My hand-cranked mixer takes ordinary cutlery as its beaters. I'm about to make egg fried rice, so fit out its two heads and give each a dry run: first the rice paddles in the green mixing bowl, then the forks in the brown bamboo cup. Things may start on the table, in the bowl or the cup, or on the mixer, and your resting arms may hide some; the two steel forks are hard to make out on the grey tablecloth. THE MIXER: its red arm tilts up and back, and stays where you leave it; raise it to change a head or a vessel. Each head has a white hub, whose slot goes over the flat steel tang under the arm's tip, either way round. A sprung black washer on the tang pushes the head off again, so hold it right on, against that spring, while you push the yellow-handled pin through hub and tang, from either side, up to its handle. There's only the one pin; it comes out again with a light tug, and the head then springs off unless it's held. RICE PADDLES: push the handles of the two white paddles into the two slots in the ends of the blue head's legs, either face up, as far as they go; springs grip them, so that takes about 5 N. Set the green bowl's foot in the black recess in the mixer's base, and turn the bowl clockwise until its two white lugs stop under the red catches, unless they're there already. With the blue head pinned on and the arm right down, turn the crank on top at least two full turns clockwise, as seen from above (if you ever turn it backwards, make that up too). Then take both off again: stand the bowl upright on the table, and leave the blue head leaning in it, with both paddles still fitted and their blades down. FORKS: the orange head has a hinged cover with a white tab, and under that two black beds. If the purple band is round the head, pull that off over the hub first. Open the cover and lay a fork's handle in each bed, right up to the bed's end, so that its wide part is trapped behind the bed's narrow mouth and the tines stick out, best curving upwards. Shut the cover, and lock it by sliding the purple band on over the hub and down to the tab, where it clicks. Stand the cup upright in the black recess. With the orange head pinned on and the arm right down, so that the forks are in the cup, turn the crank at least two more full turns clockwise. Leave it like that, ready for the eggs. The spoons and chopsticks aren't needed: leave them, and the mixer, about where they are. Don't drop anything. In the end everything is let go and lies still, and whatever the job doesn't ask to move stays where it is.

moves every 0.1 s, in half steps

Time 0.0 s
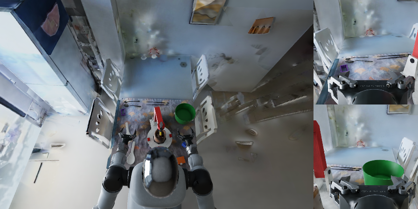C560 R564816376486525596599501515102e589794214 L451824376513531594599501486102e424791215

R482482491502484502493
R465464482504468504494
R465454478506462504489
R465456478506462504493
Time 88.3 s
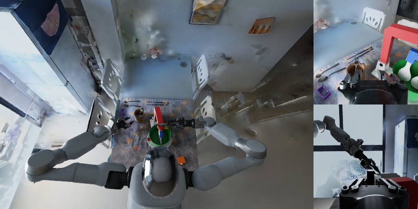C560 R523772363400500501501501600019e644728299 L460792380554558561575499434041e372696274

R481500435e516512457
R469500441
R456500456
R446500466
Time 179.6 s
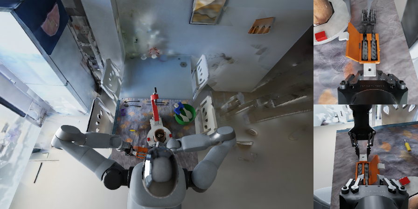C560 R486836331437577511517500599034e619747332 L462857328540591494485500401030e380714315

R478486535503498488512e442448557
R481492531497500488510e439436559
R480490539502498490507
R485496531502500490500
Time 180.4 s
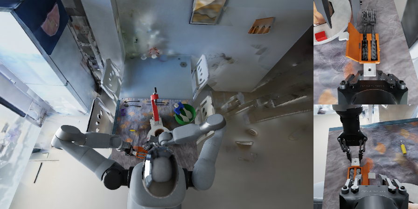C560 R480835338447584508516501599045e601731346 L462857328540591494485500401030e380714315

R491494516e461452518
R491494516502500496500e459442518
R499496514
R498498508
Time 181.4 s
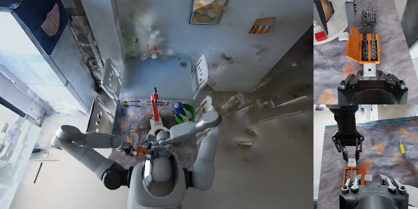C560 R479837341449585509516499599045e594726349 L462857328540591494485500401030e380714315

R500556498e472516511
R498528490498500498487e476500509
R499502482498498498487
R495486478500498500490
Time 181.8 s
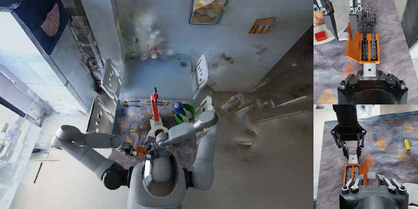C560 R479843339450586508516500599034e590728350 L462857328540591494485500401030e380714315

R495486470
R493492466
R490496462
R492504460
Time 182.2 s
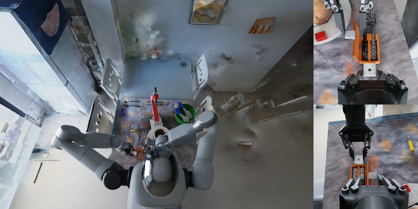C560 R478842334450586509516499599032e589729350 L462857328540591494485500401030e380714315

R492506460
R492512460
R492518458
R494522460
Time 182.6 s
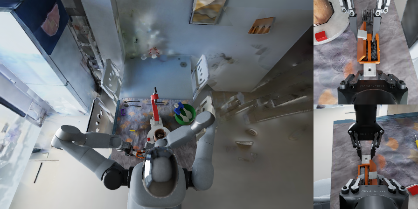C560 R477845327450586508516500599032e587734351 L462857328540591494485500401030e380714315

R494524464
R497526470
R497530472e498546496
R497524482e504542494
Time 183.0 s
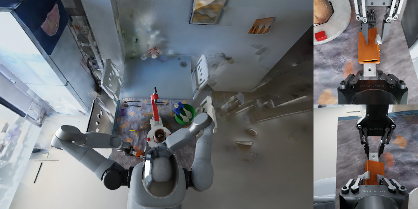C560 R476849322449586508515499599033e585740351 L462857328540591494485500401030e380714315

R497518486
R499514488
R500512490
R508480500500502504540
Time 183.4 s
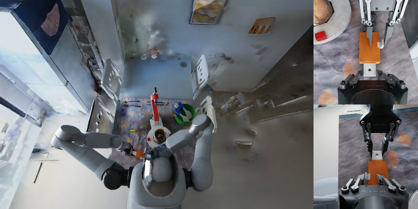C560 R476851320449586508515500599037e586743351 L462857328540591494485500401030e380714315

R516448509500502506540e546470490
R512456509502500504535
R517504513502500508517
R531542519500500510507
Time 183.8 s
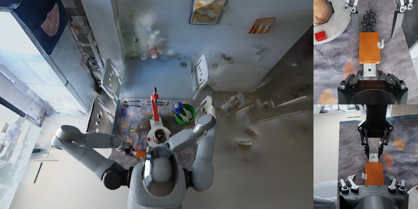C560 R479847323444583509515500599076e592740349 L462857328540591494485500401030e380714315

R541554520498502506500
R523546513500502502494
R508540504500502500494
R502530498500500500495
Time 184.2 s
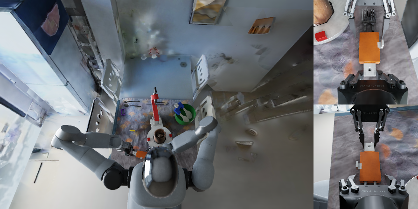C560 R483856325443582509516500599073e596744347 L462857328540591494485500401030e380714315

R500520498
R498510498500500500460 L500500500500500500522
R498504498498500500460e506512496 L500500500500500500522
R498500498500500500460e508510496 L498500500500500500520
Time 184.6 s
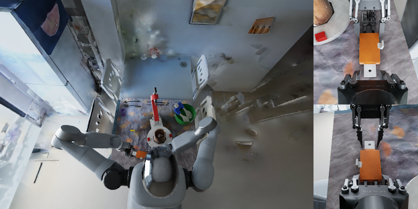C560 R483858325443582509515500599054e595745347 L462856328540591494485500401044e380714315

R500500500500500500460 L498500500500500502507
R500500500500500500460
R500500500500500500460
hold
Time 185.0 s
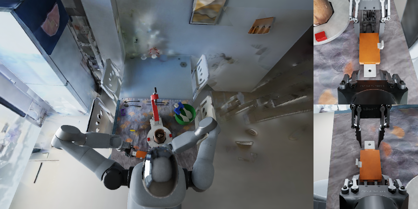C560 R483858325443582509515500599054e596746347 L462856328540592494485500401051e380713314

hold
R500492500 L490472504
R500484500 L484444509
R500478500 L484430511
R496482502 L490458504
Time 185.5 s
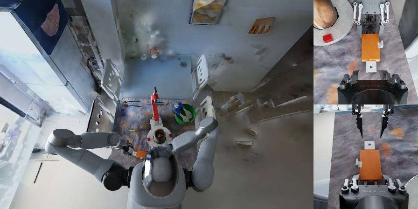C560 R483856325444582509515500599054e596745346 L459847329539592494485500401051e377708307

R498480502 L487482529500496504500
R500474502 L478490551498492506500
R502468504500502504490 L473488575502492508500
R506462504 L471496575502494510505
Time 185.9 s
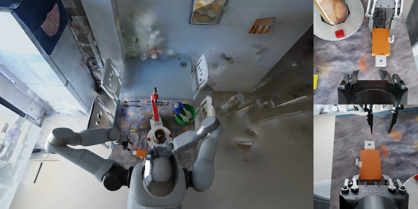C560 R484852325443582509516500599054e599742346 L456844339536593495489499401051e378706308

R510458504502502504490 L471502575500494510505
R508452504502502506490 L471506575500492510500
R504468502 L480504549500494506500e509504518
R510472506502502506490 L480504547500496506505e509504518
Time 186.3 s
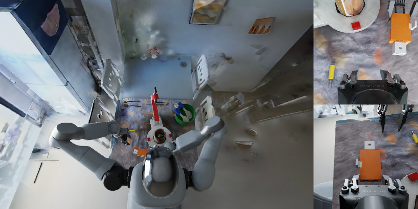C560 R486846326441580511518500598054e603738344 L452844350532595497493499400055e382704313

R518470505502504508490 L476504557500494508505
R528466507502504508490 L473504577500492510500
R516476501502502506490 L482504549500494506500
R518478505502504508490 L478504549500494506505
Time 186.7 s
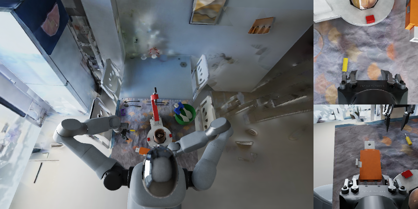C560 R490840327437577514520499598054e611735340 L448845362527596498497498400060e386704320

R526474507502504510490 L477504559498494508505
R536472510502506510490 L473502579502494510500
R520480507502504506490 L480502551502494506500
R520480503502504506490 L480504547500494506505
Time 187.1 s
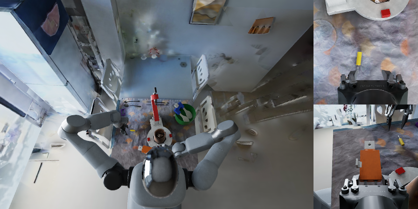C560 R495836329434573517524499597054e620732333 L444845373523597499501499400064e391704325

R526474505502504510490 L476506557498494508505
R536472508503506512490 L473502577500492508500
R522482507502504506490 L480502551500494506500
R520480505502504506490 L480502551502494506505
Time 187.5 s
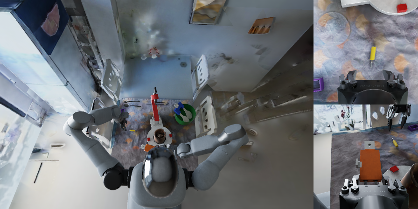C560 R501832330430569520527499596054e628729326 L441846384518598499505498400068e396705331

R524472507502504510490 L478504557500494508505
R534472510503508512490 L471504573500492510500
R522480507502506508490 L480502551500494506500
R520480505502504506490 L478502551500494506505
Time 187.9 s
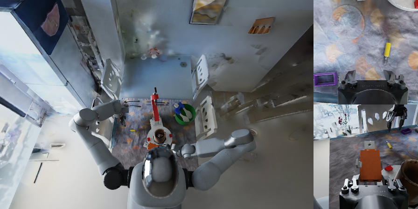C560 R506828332427564524530499595054e635727316 L437846395514599500509498400073e401707336

R524472507504504510490 L477504559500494508505
R533470513505506512490e543492426 L475502577502494508500
R522482507500504506490 L482500551500494506500
R520480509502506506490 L480502551500494506505
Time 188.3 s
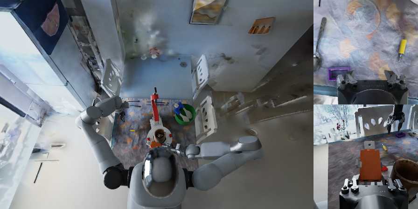C560 R511824333425560527533499594054e641726305 L434847405509600500513499401077e408711342

R524472509504506510490 L479502561500494508505e529530525
R530470509503506512490 L475502571502494508500
R520478507502504508490 L478500553502494506500
R518484509502504506490 L482500541500494504505
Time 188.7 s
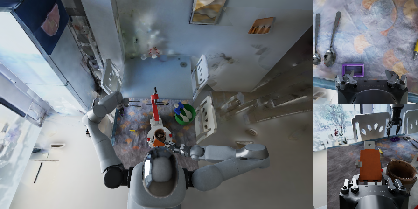C560 R516820334422555530536500593054e646725294 L430847416504600500517499401081e413716346

R516484507502504506490 L486502539500496504505
R517484511502504506490 L486502539502496504500
R512486507 L487500531
R510488508502502502490 L489500525500498502500
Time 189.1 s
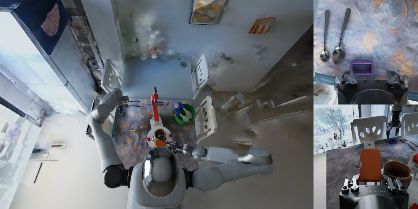C560 R519818335421552532538501593054e648725287 L428847422502600500519500402085e417720349

R508490506502502502490 L493500520
R506490504502502504490 L495500518500498502500
R504490504 L493500516
R506492506 L495502516500498502500
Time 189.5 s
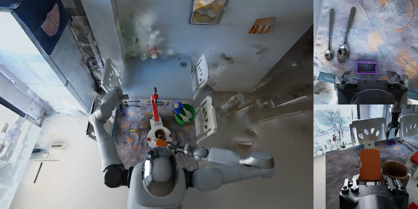C560 R521817336420551533539501592054e649726283 L427847425501600500520500402085e420722350

R506492506502502502490 L495502516
R504494504 L496500510
R500494502 L498500504
R498494502
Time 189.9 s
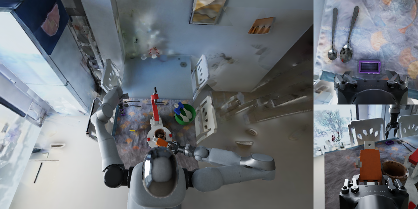C560 R522816336421550534540500592054e649726281 L426847427501600500520500402085e422724351

R498496502
R498496500
R498496500
R498496500
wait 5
L500522500500502502500
L498540498500504502500
L500542496498506502500
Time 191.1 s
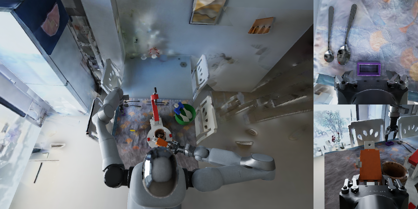C560 R521816336420550534540500592054e649726281 L427853426500600500518500402085e423727351

L496528500500504502495
L496522504500502502495
L496518502500500500495
L498514502
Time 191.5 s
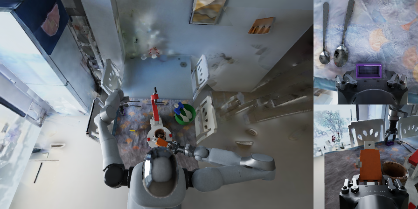C560 R521816336420550534540500592054e649726281 L426857426500600499517499401080e424731352

L498506504
L500504502
L502500502500500500460
L500500502500500500460e508494504
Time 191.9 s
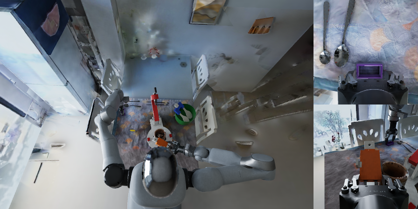C560 R521816336420550534540500592054e649726281 L426858427500600500517500402068e425732352

L500500500500500500460e508494504
L498500500500502502460
L500500500500500502460
L500500500500500500460
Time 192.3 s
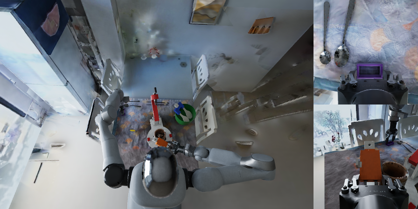C560 R521816336420550534540500592054e649726281 L426858427500600500517500401065e426731352

L500486500
L500472500
L498476500
L496492498
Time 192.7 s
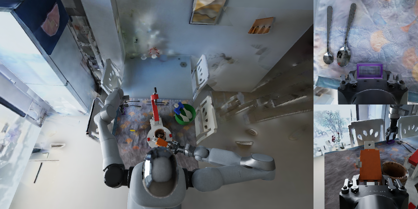C560 R521816336420550534540500592054e649726281 L427854427500600500517500401065e425729352

L496502496
L494502498
L494502498
L494500500
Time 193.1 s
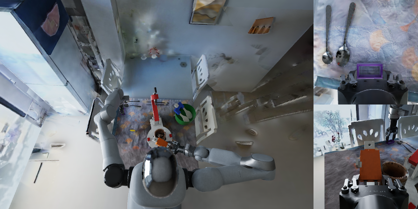C560 R521816336420550534540500592054e649726281 L427854427500600500517500401065e425729352

hold
hold
hold
hold
L506456494
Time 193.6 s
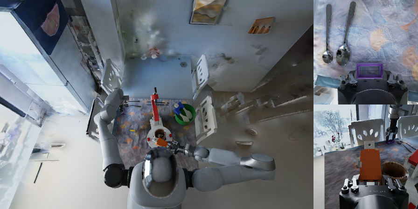C560 R521816336420550534540500592054e649726281 L426853426500600499517499401065e424727352

L510412490500502496490
L527416477499506488490
L540452452497510482490
L549472438495512478490
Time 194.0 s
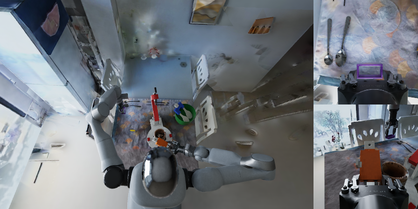C560 R521816336420550534540500592054e649726281 L431840421508600499513498401065e417714347

L552470444497512476490
L554470446499510476490
L553472442497510478490
L536482462497508486490
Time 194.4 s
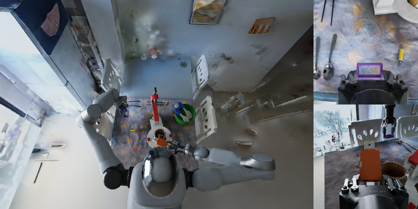C560 R521816336420550534540500592054e649726281 L439834411522598497507495400065e409708342

L536482464497508486490
L542474456499510480490
L550468446499510476490
L534480464497506486490
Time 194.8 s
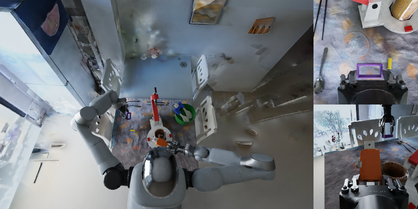C560 R521816336420550534540500592054e649726281 L446830403533594494501493400065e402706337

L536480464497508486490
L544472458499510480490
L548468446499510476490
L532480465497506486490
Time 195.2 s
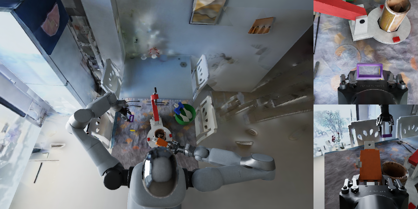C560 R521816336420550534540500592054e649726281 L454825394545589490494492400065e397705332

L534480464497508486490
L544472456499510482490
L550468444499510478490
L534480464499508486490
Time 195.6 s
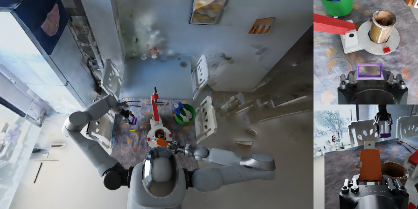C560 R521816336420550534540500592054e649726281 L461821386554583487488492401065e393705328

L532480465497508484490
L542472456497510480490
L546470444497510478490
L532480465499506486490e481510483
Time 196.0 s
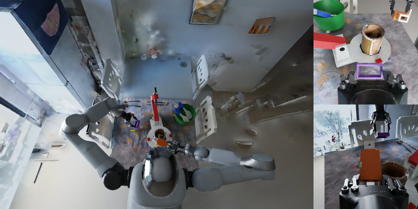C560 R521816336420550534540500592054e649726281 L467817379562576482482492402065e390707325

L533478467499506486490
L540474454499510482490
L547470442497512478490
L532480463497508486490
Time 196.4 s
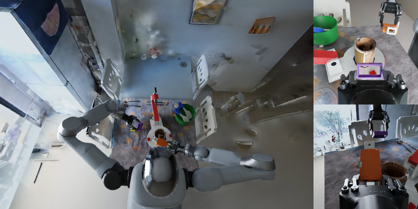C560 R521816336420550534540500592054e649726281 L475812370570568478475493403065e386709321

L532480465499506486490
L540472456499508480490
L547470442497510476490
L530482463497508486490
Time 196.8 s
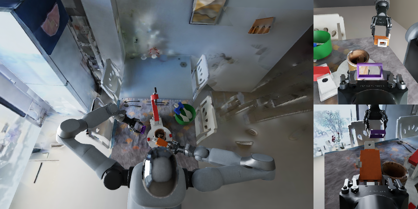C560 R521816336420550534540500592054e649726281 L481807363576559474470496405065e384711320

L530480463499508486490
L538472456499508480490
L542472450497510480490
L530482465497508486490
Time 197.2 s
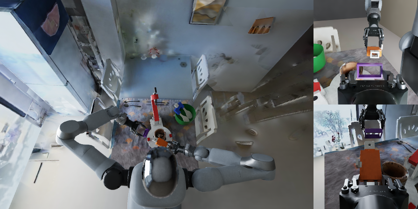C560 R521816336420550534540500592054e649726281 L488803354581549468465498407065e383713319

L529490475500504490490
L531498475500504494490
L529500475500504496490
L525500481500504496490
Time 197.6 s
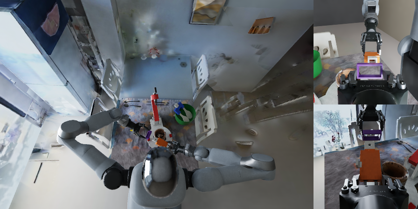C560 R521816336420550534540500592054e649726281 L493802350583546467463499407065e383714320

L519500483
L517498487502502496490
L515498487
L515500487500502496490
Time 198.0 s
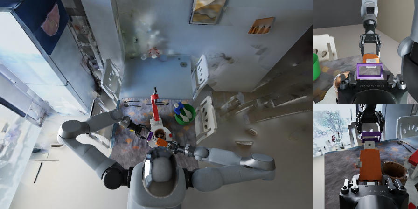C560 R521816336420550534540500592054e649726281 L496802348583544466462500407065e384714320

L515500487
L514498491
L510496494
L506498496
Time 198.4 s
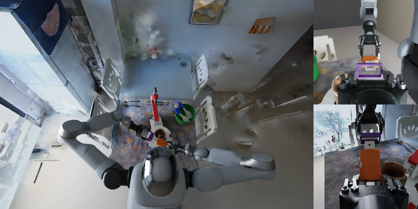C560 R521816336420550534540500592054e649726281 L498802346584543466462500407065e384715321

L504498498
hold
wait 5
L504500496
L506502492
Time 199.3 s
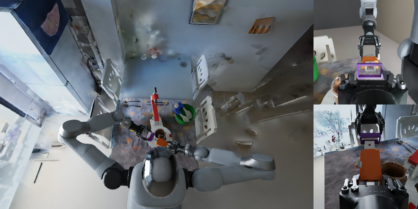C560 R521816336420550534540500592054e649726281 L499802346584543466462500408065e384715321

L510504490
L512506491
L518510489
L520510489
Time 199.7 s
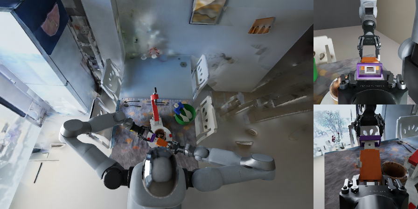C560 R521816336420550534540500592054e649726281 L502803344584543466462501407065e385715322

L518510489
L510506494
L508506494
L510506494
